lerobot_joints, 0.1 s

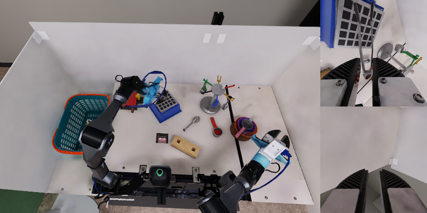R joints -56 42 -5 -18 -34 12, 194 -489 376, 70 -71 1, 71 70 -7, 20. L joints -20 103 -93 -29 59 -60, 399 40 340, 28 -54 -79, 69 -46 56, 20. Camera -89 29 1077, 50 3 -86, 4 -100 -1
{"right_j1.pos": -55.6, "right_j2.pos": 41.9, "right_j3.pos": -4.9, "right_j4.pos": -17.6, "right_j5.pos": -33.8, "right_j6.pos": 11.5, "right_grip.pos": 21, "left_j1.pos": -19.9, "left_j2.pos": 103.3, "left_j3.pos": -92.9, "left_j4.pos": -29.2, "left_j5.pos": 59.0, "left_j6.pos": -60.2, "left_grip.pos": 21}

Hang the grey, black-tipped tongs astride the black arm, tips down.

{"right_j1.pos": -55.6, "right_j2.pos": 41.9, "right_j3.pos": -4.9, "right_j4.pos": -17.6, "right_j5.pos": -33.8, "right_j6.pos": 11.5, "right_grip.pos": 22, "left_j1.pos": -21.9, "left_j2.pos": 105.2, "left_j3.pos": -93.5, "left_j4.pos": -41.8, "left_j5.pos": 55.8, "left_j6.pos": -65.5, "left_grip.pos": 1}
